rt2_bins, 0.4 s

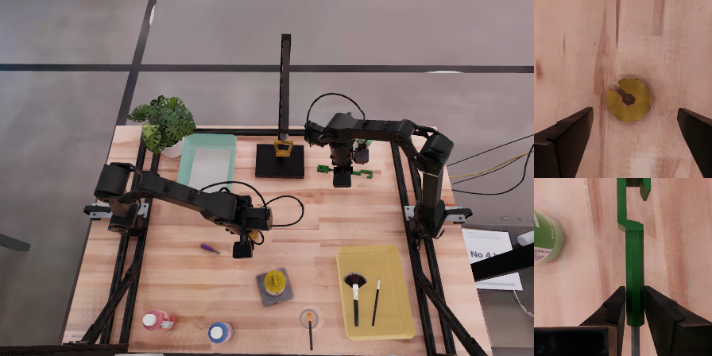R 188 -230 55, -4 -29 -96, -99 11 1, 13. L -20 84 50, 8 -20 -98, -100 -4 -7, 66. Camera -296 12 1025, 43 2 -90, 1 -100 -1

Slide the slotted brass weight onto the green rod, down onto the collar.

0 128 128 128 128 128 128 255 123 133 125 87 113 164 45
